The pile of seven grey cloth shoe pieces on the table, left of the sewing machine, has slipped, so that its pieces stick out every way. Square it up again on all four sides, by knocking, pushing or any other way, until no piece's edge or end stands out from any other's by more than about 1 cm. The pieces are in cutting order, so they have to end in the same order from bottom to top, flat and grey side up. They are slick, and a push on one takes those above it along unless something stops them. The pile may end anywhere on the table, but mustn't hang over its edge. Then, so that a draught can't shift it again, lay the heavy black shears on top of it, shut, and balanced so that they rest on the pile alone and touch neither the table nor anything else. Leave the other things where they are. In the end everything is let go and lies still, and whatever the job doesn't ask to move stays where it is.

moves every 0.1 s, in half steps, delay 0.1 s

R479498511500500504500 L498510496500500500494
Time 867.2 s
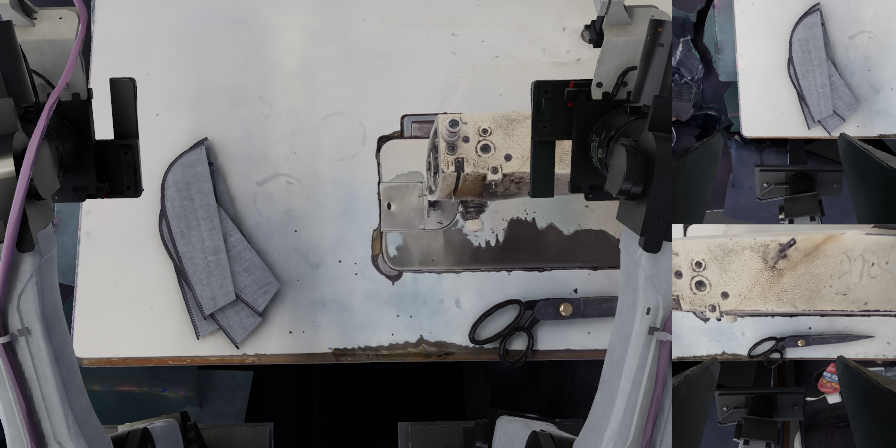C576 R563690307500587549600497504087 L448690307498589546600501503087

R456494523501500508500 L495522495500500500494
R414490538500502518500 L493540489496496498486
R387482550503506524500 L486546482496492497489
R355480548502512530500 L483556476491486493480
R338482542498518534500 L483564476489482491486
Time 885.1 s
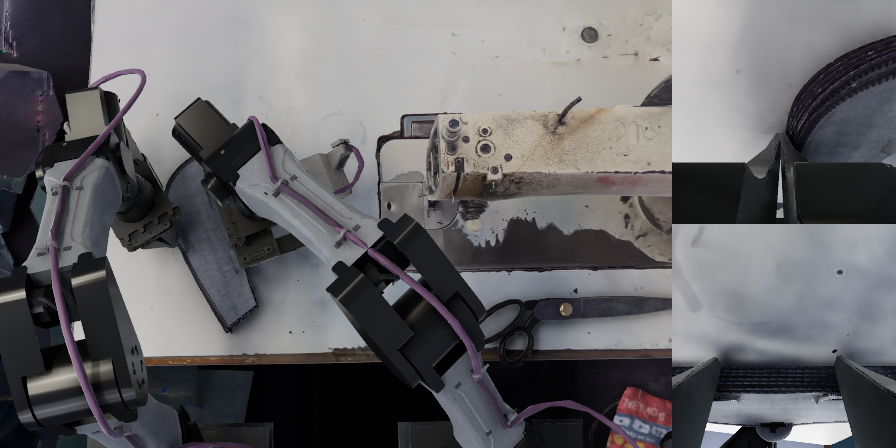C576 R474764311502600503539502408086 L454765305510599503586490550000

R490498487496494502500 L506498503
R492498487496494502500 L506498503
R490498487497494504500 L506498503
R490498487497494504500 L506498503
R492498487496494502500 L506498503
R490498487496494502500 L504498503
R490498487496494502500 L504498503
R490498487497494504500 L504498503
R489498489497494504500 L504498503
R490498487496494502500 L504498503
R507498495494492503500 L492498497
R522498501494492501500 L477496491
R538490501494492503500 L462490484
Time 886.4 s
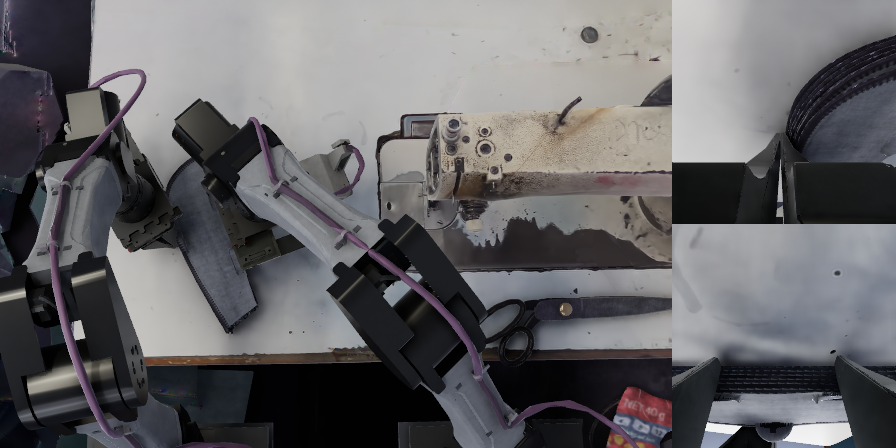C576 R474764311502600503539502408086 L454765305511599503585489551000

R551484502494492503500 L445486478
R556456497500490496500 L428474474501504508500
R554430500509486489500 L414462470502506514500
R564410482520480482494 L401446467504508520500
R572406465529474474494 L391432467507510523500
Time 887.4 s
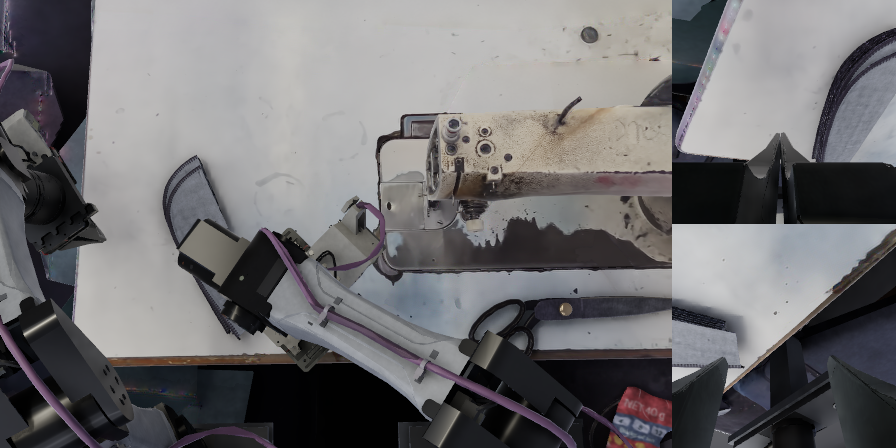C576 R494748275519597512573494432074 L434746303516598513582479553000

R662482489534526480495 L431458462498510520500
R669484514529542487492 L443470462496508519500
R673486530525552491495 L449478464494508519500
R677486549521562491495 L457488463492506519500
R680486555515562492500 L461492464492506517500
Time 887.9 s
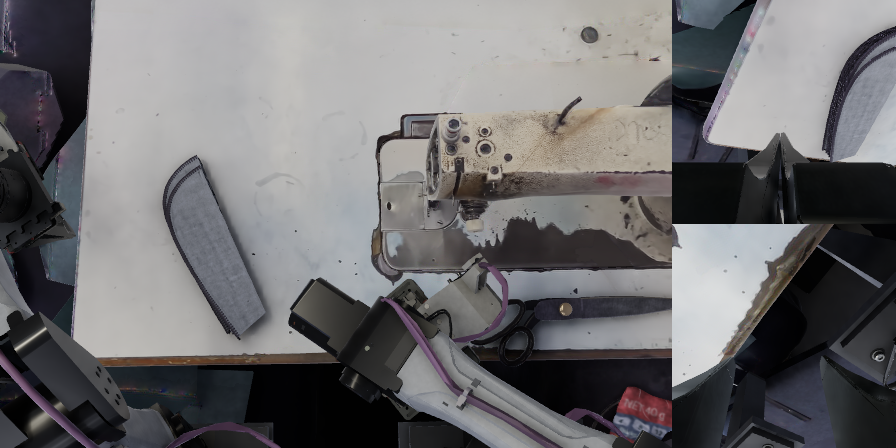C576 R526746267528594517559496420063 L428740303514597517584479550000

R681488561511560491500 L465496462490504517500
R684490559505556489500 L465496462490504517500
R671498552499546488500 L465496462490504517500
R658506538493536489500 L465496462490504517500
R626516527491524491500 L468498468492504517500
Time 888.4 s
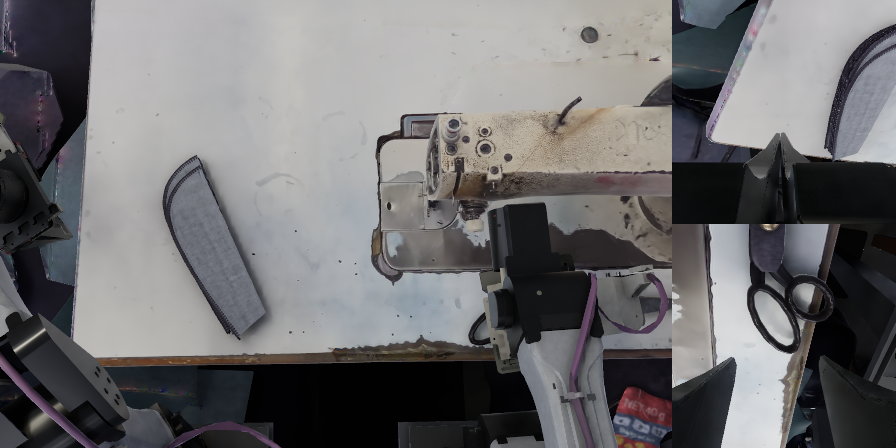C576 R559746279532595507515503401062 L427739302514598517584479549000

R603518522495518493500 L475498475492502515500
R578514515497512492500 L483502480491502511500
R561514507495508493500 L490506485493500507500
R544508501495508493500 L493506491
R536504496495508493500 L499504494
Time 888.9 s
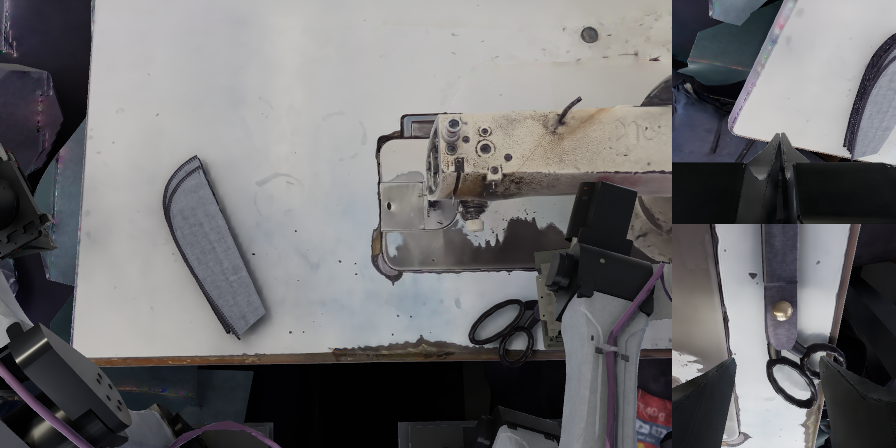C576 R572751284532595504508501400062 L424739299507599514587487548000

R534500494497510492500 L503504496
R534500494497512492500 L504504498
R532500494497512492500 L506504497
R532498494497512492500 L504502500
R528498497497510492500
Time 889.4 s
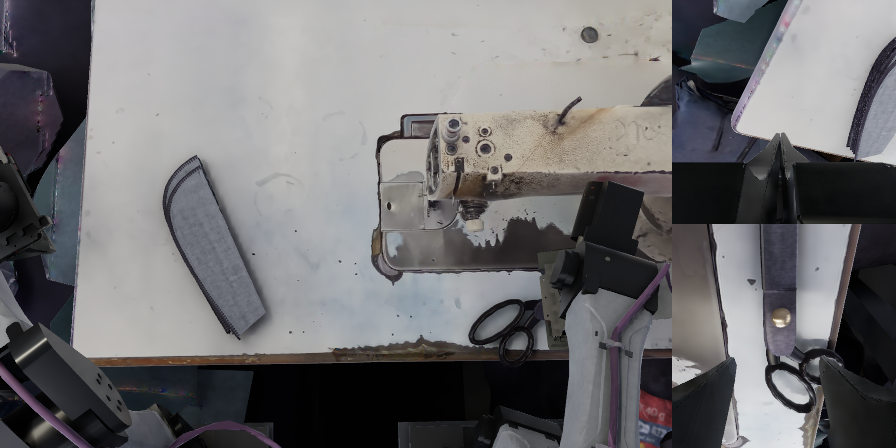C576 R573751284531595503508500400062 L423739298507599513587488548000

R522496497499506492500
R516494502499504492500
R510494503
R506494503
R505494505
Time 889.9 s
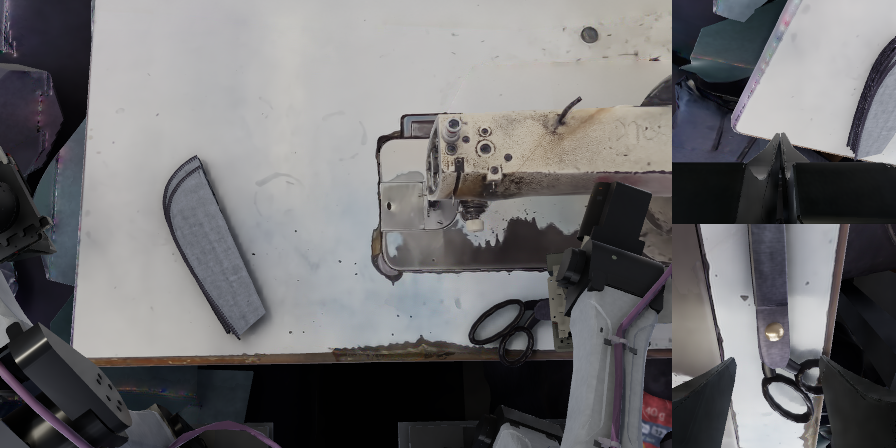C576 R576752283534594500505498400062 L423739298507599513587488548000

R503494506
R501494506
R500496504
hold
hold
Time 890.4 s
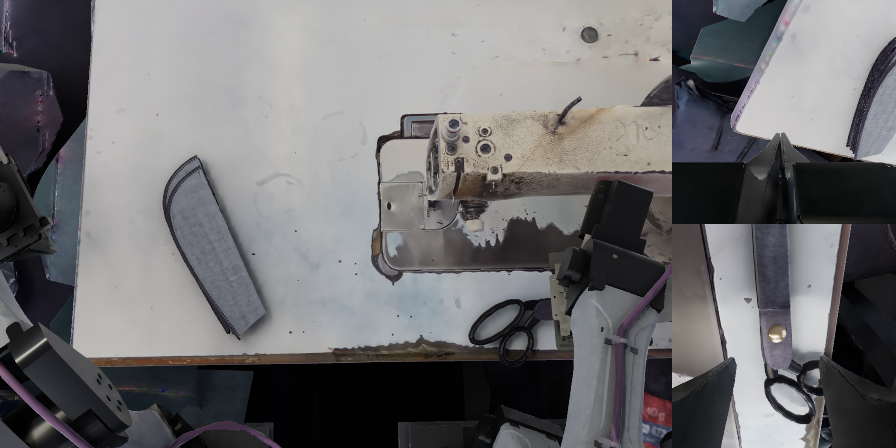C576 R576751283535594500505499400062 L424739298507599513586488549000

hold
L525504491498514502500
L548508482495526505500
L579514468491546509500
L592516463490560515500
L605520453490574519500
L609522451490580521500
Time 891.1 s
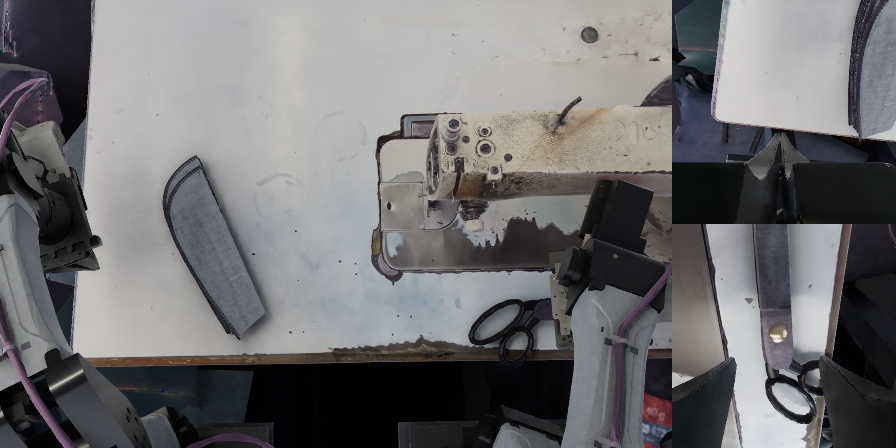C576 R576751284535594501504499400062 L439741292508599506596491528000

L609522451493586523500
L605522451495586525500
L601520452499584524500
L597518454503582522500
L592520459509580521500
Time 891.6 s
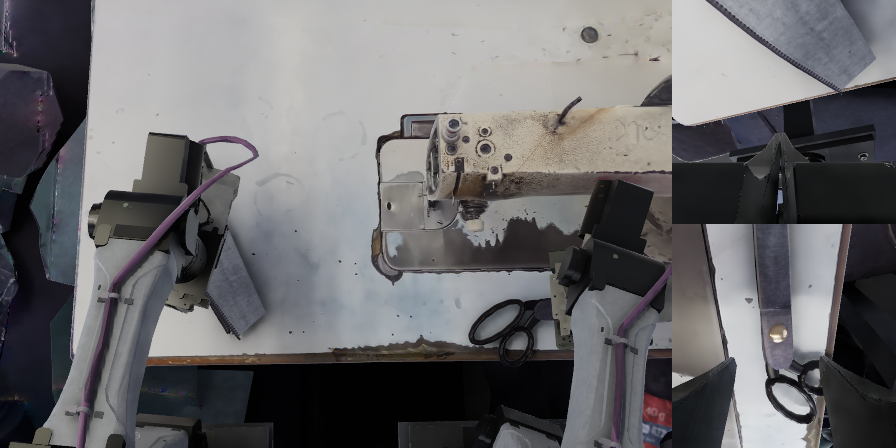C576 R576751284535594501504499400062 L466745280499600499594500467000

L590522461510578519500
L579538466512570517500
L569554474512560515500
L541566485508538513500
L518574496504522514500
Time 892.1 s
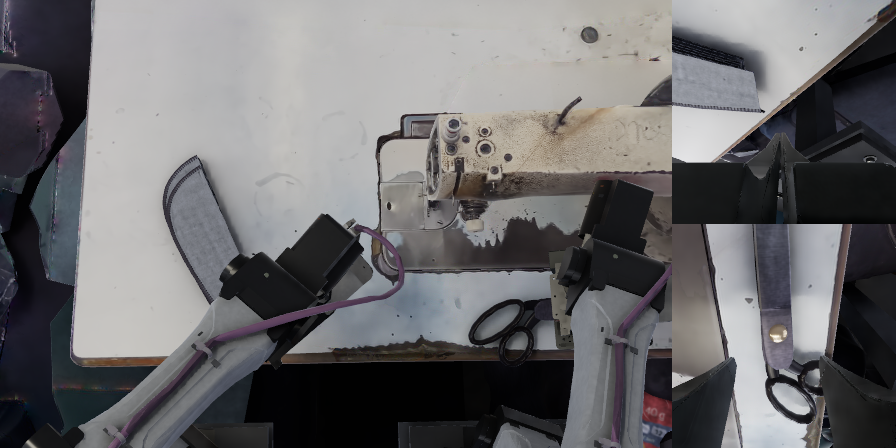C576 R576751284535594501504499400062 L485752271495600508563509423000

L495566505503510512500
L487554508503506510500
L479534513503504510500
L476524517501504510500
L476516519501504508500
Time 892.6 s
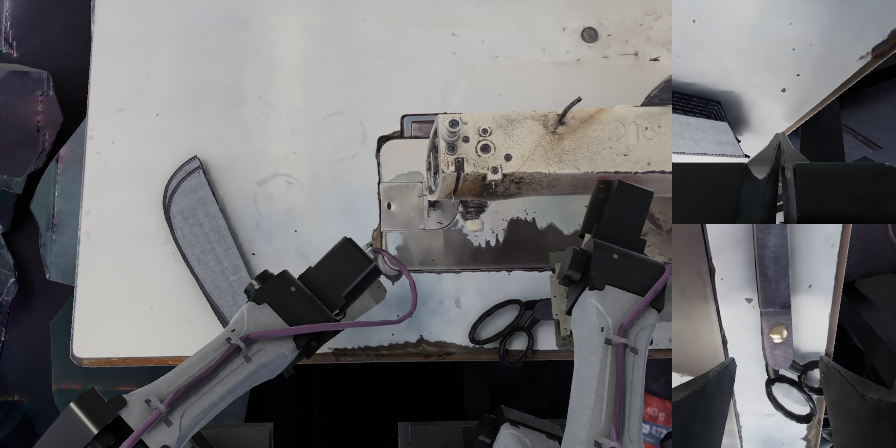C576 R576751284535594501504499400062 L486762271493599509558511419000

L478514521501504508500
L484510514501506508500
L487510510501506508500
L489508509503504506500
L491508509503504506500
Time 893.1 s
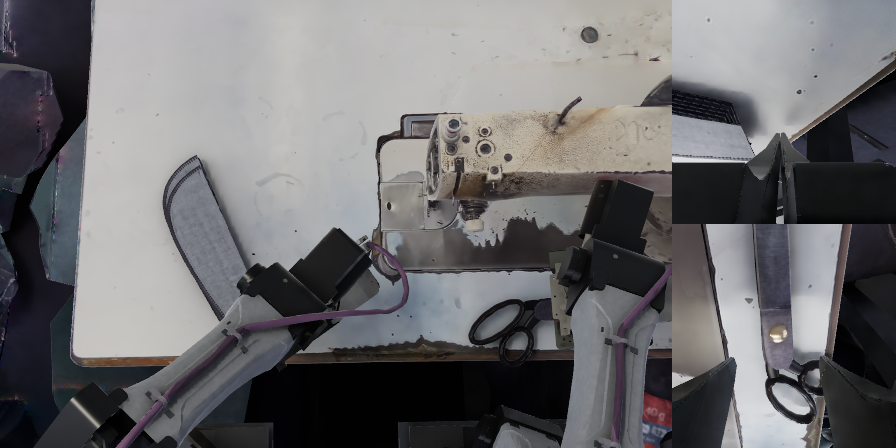C576 R576751284535594501504499400062 L484762272493599509558512419000

L491508509503502506500
L491508509503502506500
L491508505501502506500
L492506503
L496502502
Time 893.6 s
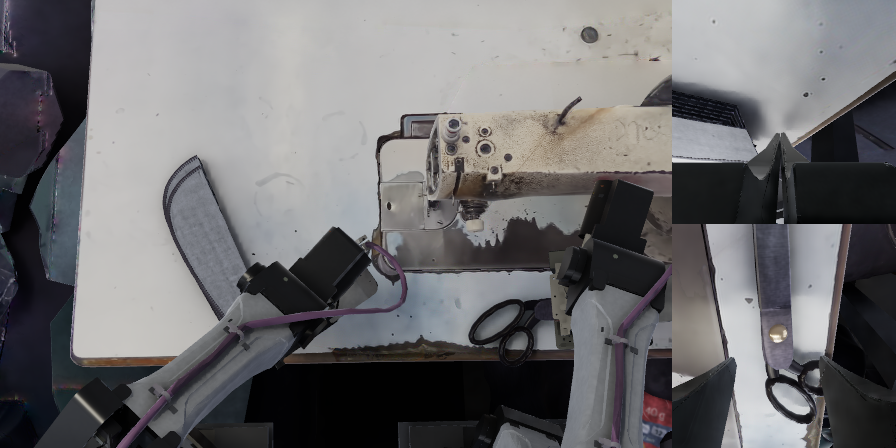C576 R576751284535594501504499400062 L483763273491599510557513419000

hold
hold
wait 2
L498500504
L493500509
L490500513
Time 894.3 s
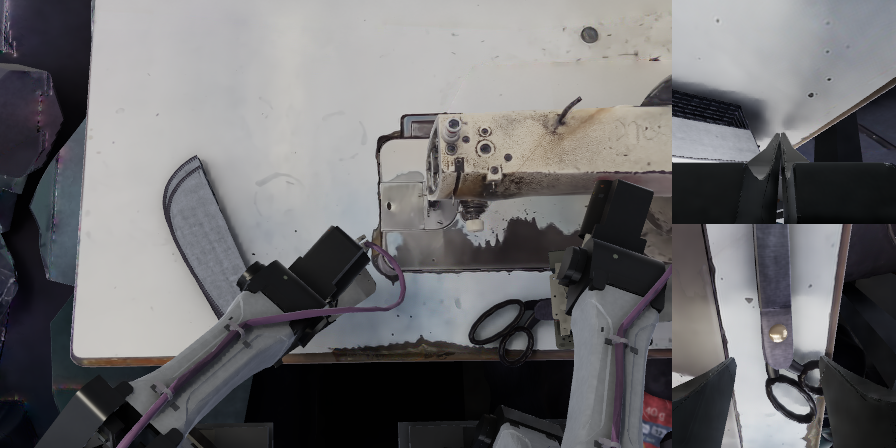C576 R576751284535594501504499400062 L483764274490599510557514419000

L488500516
L488500514
L490498513
L491498511
L495498509
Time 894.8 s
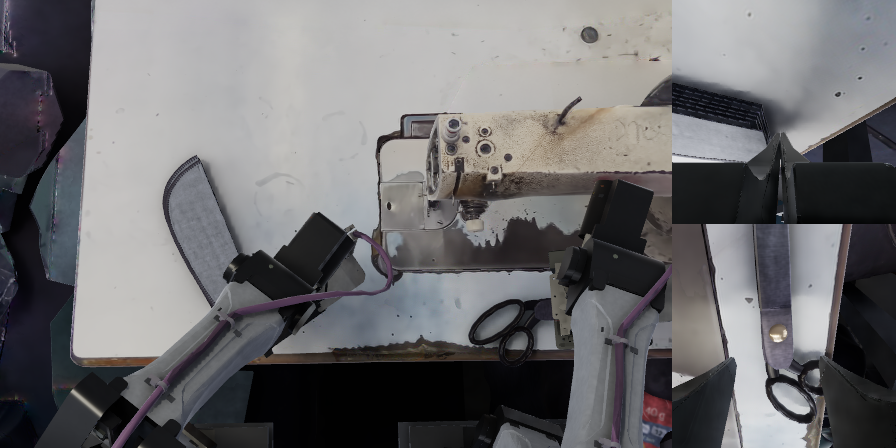C576 R576751284535594501504499400062 L479764276490599510557514419000

L501498506
L502498504
L504498503
L504498502
L504498502
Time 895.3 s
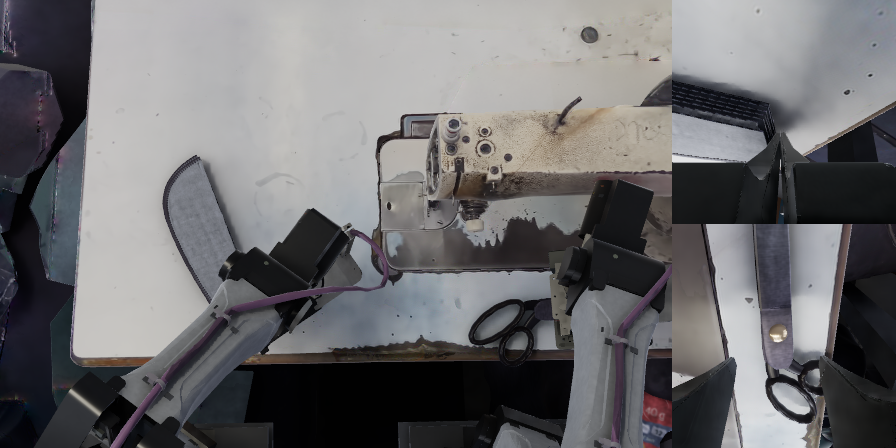C576 R576751284535594501504499400062 L479764277489599510556514419000

L504498502
L504498502
L504498502
L504498503
L504498503
L502498504
L502498504
L502498504
L502498504
L502498504
L511498493
L518498484
L525490473
L530482466
L519454472502492498500
L508428481502486498500
L480412502503466492500
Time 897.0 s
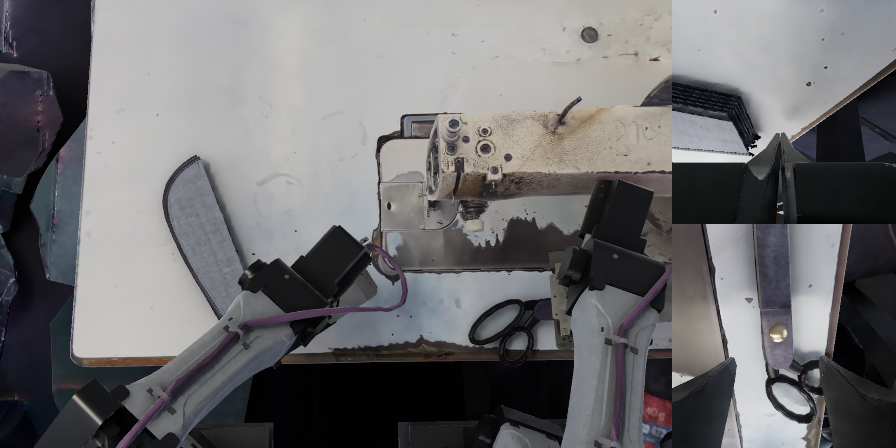C576 R576751284535594501504499400062 L482760273489599509555513418000

L457410515503448490500
L429432527499430488500
L417456532496422486500
R502506502 L407476533494420487500
R504512503 L405484531494422485500
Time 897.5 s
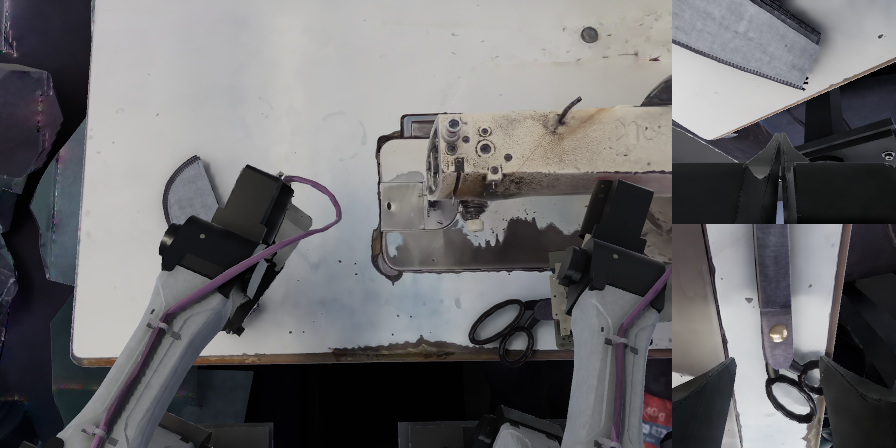C576 R576751284535594501504499400062 L469745279491599506585510448000

R506522503 L402488536496424482500
R506532503 L398488536500426480500
R503540496498496502500 L394486539504428479500
R498548486494494503500 L392484541506428479500
R494546483492494503500 L402484540508434479500
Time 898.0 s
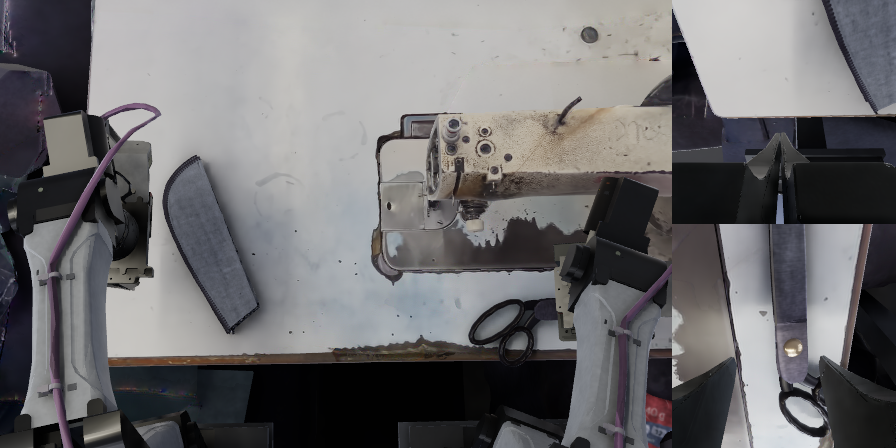C576 R578754286536593503503502400062 L445742289498600504600501505000

R494544483492496503500 L412486539508438479500
R494538483492496503500 L433488532508448481500
R494534483494496503500 L449490526508456483500
R492528485494496503500 L470492518506468485500
R492526485494498503500 L481494512503474488500
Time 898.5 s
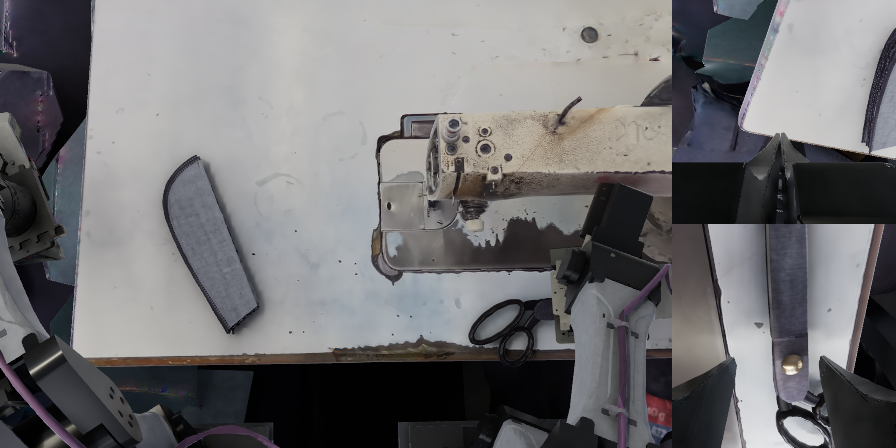C576 R578759286536593503504502400062 L425740297503599512591492541000

R494522485494498503500 L497498506501484490500
R494520485494498503500 L506500501499490490500
R494518485494496501500 L512500499499494492500
R492516485 L512500497499496492500
R492516485 L510500497497496494500
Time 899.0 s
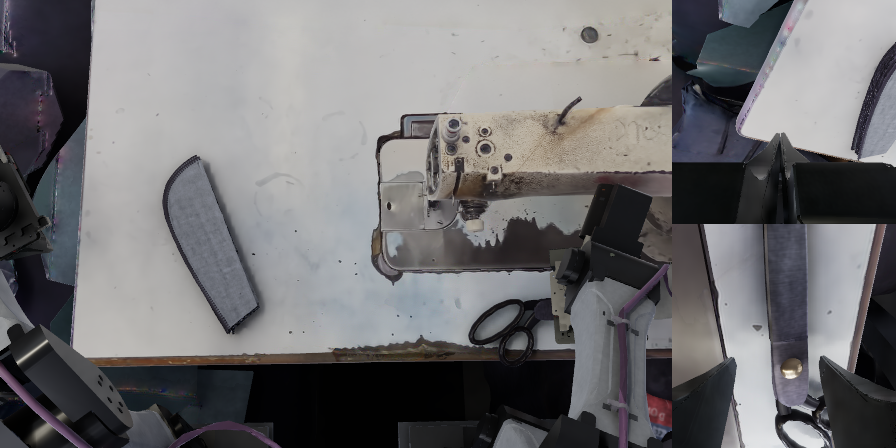C576 R579760286535594502504501400062 L423739299505599514588489547000

R494516485 L509500495497496494500
R495512489 L508500497498496496500
R497506494 L506500499
R500504498
hold
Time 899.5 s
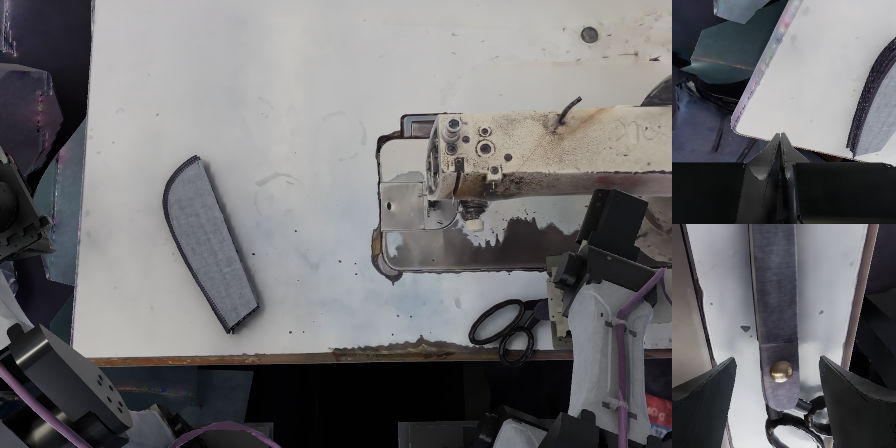C576 R578762284535594501504499400062 L423739298507599513586488549000

hold
hold
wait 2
R500500500500500500460
R500500500500502500460
R500500500500500500477
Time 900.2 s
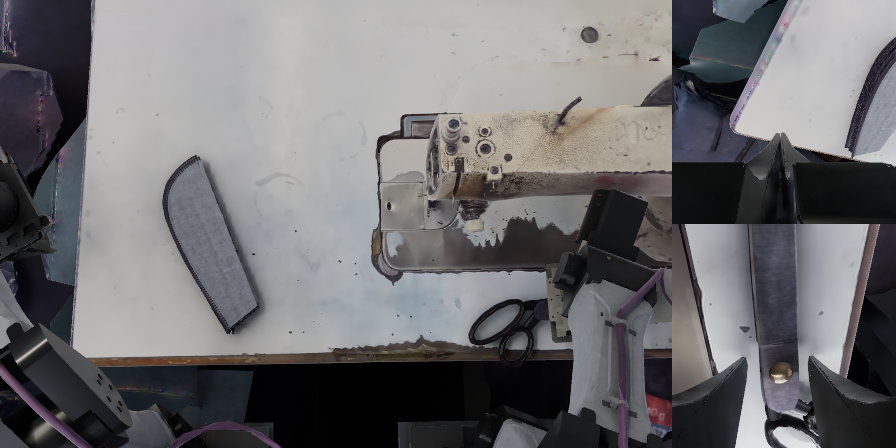C576 R578762284535594501505499400037 L424739298507599513586488549000

R500500500502502500494
R500500500502502500494
R500500500502500500494
R502484502500500500504
R504470502
R500446500
R495424507506498497500
R474408515515492494500
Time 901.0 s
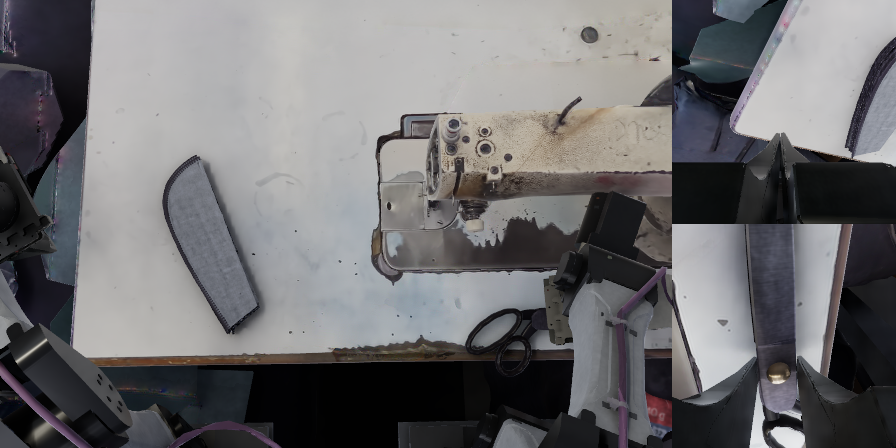C576 R576760280532594494505492400028 L424739298507599513586488549000

R451404514519486494500
R417422500517482494500
R398442490516482496500
R386462487518482496500
R381474486518486498500
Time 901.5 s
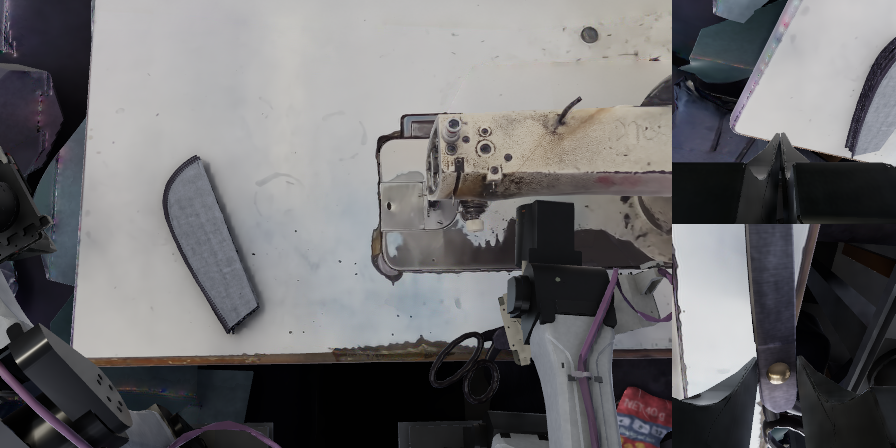C576 R559749274533594500525492403028 L424739298507599513586488549000

R376482487516486500500
R372484487514486500500
R365482496512484503500
R356476505513480507500
R348472512511474511500
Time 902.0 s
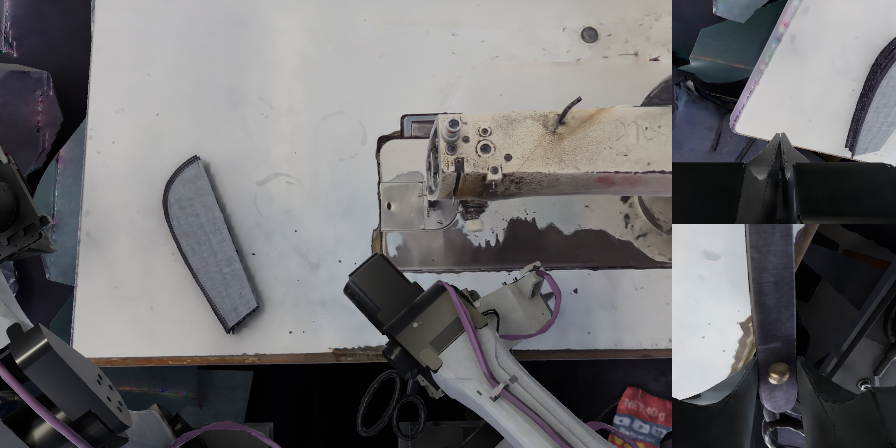C576 R533749268535593512550492414028 L424739298507599513586488549000

R345474515509468511500
R344472525505458511500
R345470533503450510500
R350468546503440508500
R356468556503430506500
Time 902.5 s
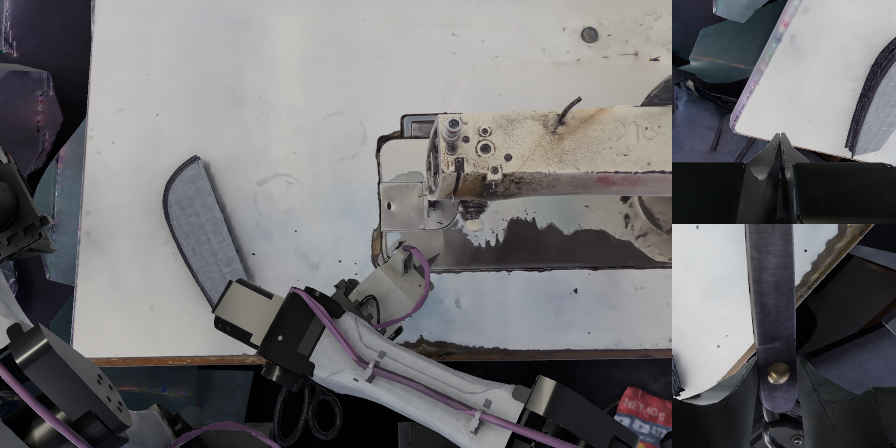C576 R503748270528593522572495430028 L424739298507599513586488549000

R366466572502422504500
R375464583504414503500
R385466596506412501500
R392466606506412501500
R408476604506422499500
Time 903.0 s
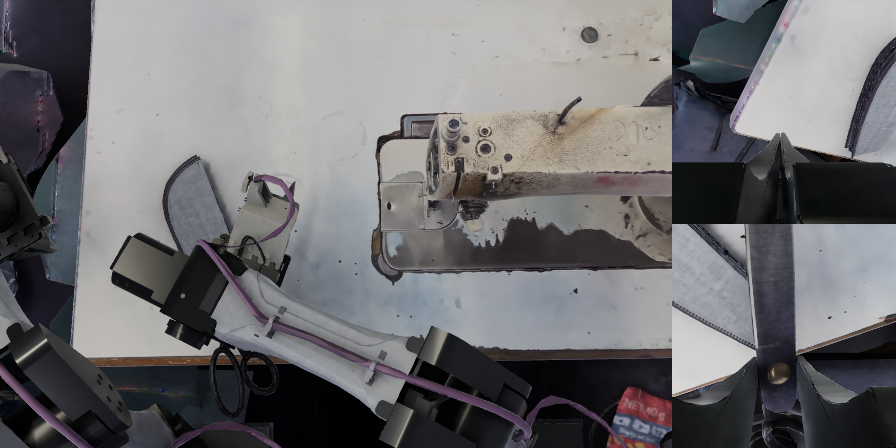C576 R476747283511594531596498471028 L424739298507599513586488549000

R417484595504430500500
R434494574502444500500
R443498561502458504500
R459494545503472506500
R466490536503482508500
